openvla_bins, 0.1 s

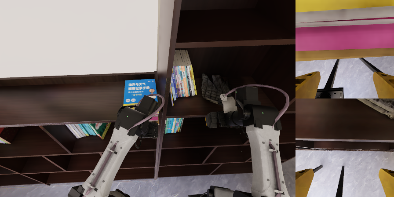R 331 99 656, -1 21 98, 100 -7 2, 94. L -20 149 650, 6 34 94, 100 -3 -5, 74. Camera 597, -3 -66 -75

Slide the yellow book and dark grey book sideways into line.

128 128 128 128 128 128 255 128 128 128 128 127 128 204
